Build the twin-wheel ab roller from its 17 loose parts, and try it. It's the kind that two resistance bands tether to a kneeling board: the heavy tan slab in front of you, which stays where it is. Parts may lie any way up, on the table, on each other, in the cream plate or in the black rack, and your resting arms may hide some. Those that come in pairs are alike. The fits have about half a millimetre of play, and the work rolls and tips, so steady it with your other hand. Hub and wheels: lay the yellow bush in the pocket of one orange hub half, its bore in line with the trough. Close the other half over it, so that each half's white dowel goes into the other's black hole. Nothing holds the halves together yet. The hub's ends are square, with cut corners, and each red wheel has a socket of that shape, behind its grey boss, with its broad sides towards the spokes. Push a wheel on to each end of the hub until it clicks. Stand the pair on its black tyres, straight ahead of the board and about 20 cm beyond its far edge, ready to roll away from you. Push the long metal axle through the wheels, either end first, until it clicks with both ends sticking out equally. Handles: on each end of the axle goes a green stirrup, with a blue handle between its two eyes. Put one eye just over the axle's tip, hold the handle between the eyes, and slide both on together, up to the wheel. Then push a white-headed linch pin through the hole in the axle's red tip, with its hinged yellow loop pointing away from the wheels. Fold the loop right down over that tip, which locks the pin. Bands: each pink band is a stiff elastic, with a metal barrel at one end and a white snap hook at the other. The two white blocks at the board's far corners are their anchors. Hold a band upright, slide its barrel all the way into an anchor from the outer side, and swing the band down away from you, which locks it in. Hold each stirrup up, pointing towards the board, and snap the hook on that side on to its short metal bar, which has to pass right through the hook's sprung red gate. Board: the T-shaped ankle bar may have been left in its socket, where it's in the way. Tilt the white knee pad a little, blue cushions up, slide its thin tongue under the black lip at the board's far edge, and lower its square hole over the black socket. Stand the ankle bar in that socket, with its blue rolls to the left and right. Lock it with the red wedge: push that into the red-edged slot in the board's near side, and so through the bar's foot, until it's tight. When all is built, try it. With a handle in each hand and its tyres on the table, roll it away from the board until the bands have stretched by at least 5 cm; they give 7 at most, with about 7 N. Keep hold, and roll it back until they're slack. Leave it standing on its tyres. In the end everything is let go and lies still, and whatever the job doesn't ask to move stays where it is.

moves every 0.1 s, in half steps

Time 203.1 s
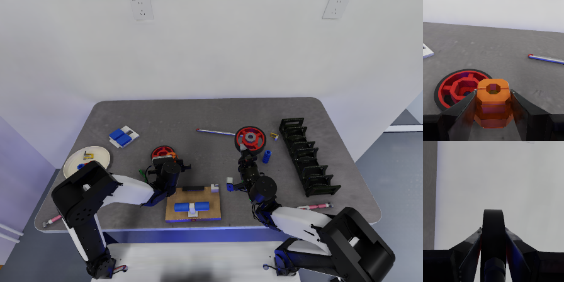C549 R521645370478489597490401487024 L454684385490532594599498511038

R499496498 L503482508514516510490
R499496498 L504490505510508503490
R499496498 L504490505508504499490
R499496498 L502486506508502497490
